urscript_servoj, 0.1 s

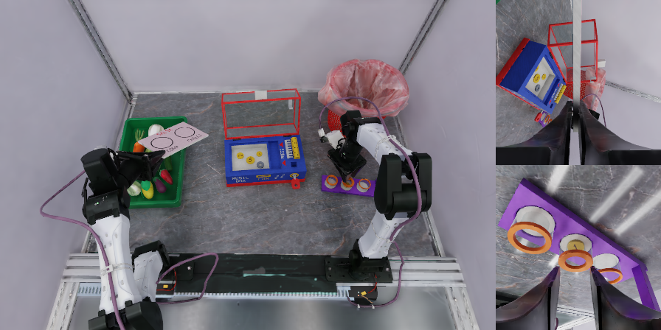R joints 3 104 74 -59 0 -31, 299 -306 62, 0 2 -100, 56 -83 -1, 30. L joints 21 43 47 -33 30 -73, 263 279 268, 88 -22 -42, 40 -11 91, 6. Camera -159 7 949, 49 3 -87, 1 -100 -3
servoj([0.0478, 1.8144, 1.2872, -1.0282, -0.0073, -0.5440]) # right
rq_move(160) # right
servoj([0.3620, 0.7516, 0.8241, -0.5730, 0.5200, -1.2828]) # left
rq_move(237) # left

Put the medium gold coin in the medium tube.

servoj([0.1163, 1.7762, 1.3992, -1.1275, -0.0261, -0.4661]) # right
rq_move(163) # right
rq_move(255) # left
